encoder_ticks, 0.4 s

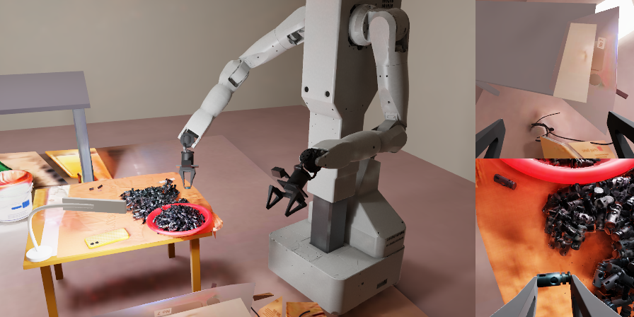R joints -33 -50 71 59 -30 -9 34, 554 -380 79, 26 39 -88, 84 -55 1, 28. L joints -7 8 1 -96 1 39 -1, 589 293 237, 77 9 -63, 1 -99 -13, 89. Torso joints -310. Base. Camera 1453 1257 885, -55 -76 -34, -81 59 0
1674,1474,2855,2724,1704,1951,2435,28,1974,2141,2054,950,2058,2495,2037,89,-310,0,0,2048

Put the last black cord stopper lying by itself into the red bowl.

1686,1470,2850,2768,1694,1909,2398,17,1974,2141,2054,950,2058,2495,2037,89,-310,0,0,2048
